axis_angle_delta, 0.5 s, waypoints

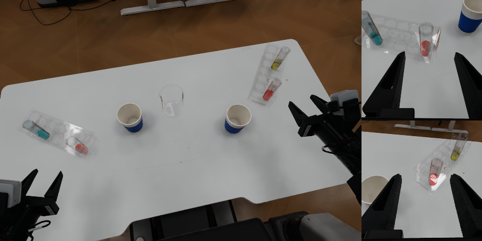R 297 -340 225, 95 7 -30, 9 -100 4, 54. L 254 303 182, 89 -25 -39, -29 -96 -4, 53. Camera 91 16 702, 42 -9 -90, -20 -98 0

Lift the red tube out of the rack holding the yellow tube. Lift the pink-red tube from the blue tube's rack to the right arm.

right position: 9.3 -3.1 -9.9; rotation: 0.18 0.98 0.04 7.0; gripper: 5.3
left position: 7.1 -0.7 -7.9; rotation: -0.10 0.21 -0.97 13.8; gripper: 5.3
